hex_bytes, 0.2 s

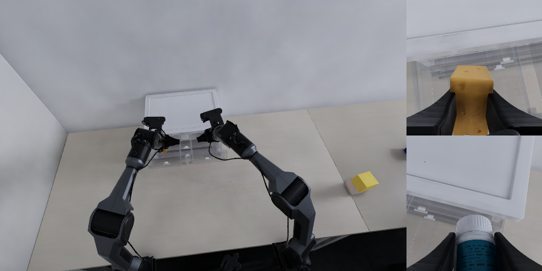R 23 773 549, -18 80 57, 94 -3 34, 34. L -185 781 514, 3 87 50, 100 0 -6, 24. Camera 1043, -2 82 57, 100 2 0

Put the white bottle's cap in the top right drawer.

80C7898287F180982AB2D800800800800800800CD1
